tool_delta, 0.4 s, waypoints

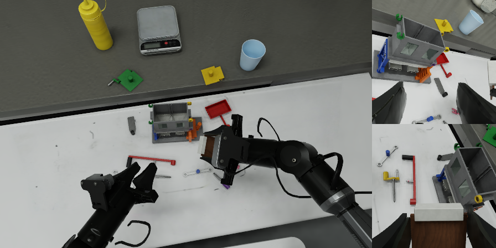R 55 578 181, -68 67 30, 19 -24 95, 52. L -102 570 121, 41 40 82, 83 -53 -16, 47. Camera 794, 0 92 38, 100 0 0

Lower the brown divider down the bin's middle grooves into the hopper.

R508505499500503502459 L509563537475503487500
